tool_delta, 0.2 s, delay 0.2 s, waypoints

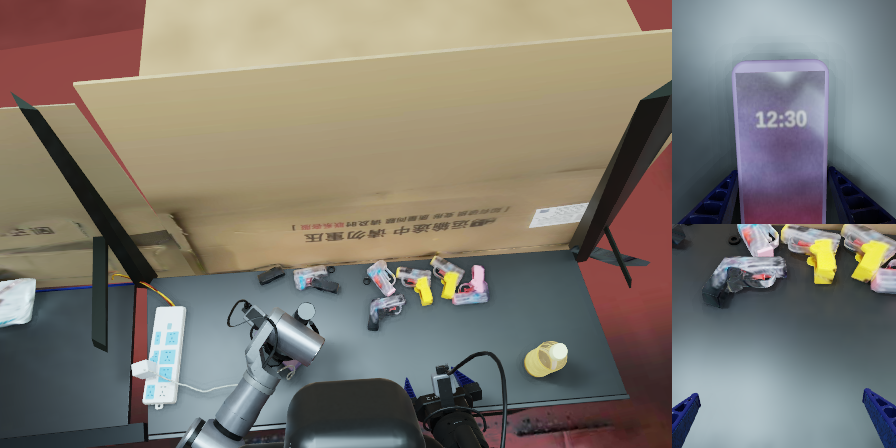R 197 1263 189, -17 61 77, 97 0 22, 103. L -147 1352 275, -20 97 16, 65 1 76, 60. Camera 1365, -1 91 41, 100 1 0

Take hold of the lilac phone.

L500502500499500500523
